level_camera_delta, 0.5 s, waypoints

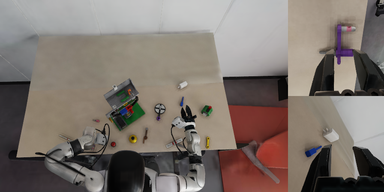R 228 989 337, -8 20 98, 47 -86 21, 29. L -280 1040 156, -21 97 -13, -8 -15 -99, 24. Camera 1092, 1 92 38, 100 -1 0

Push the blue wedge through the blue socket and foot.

R511522509494539561501 L500500500500500500501
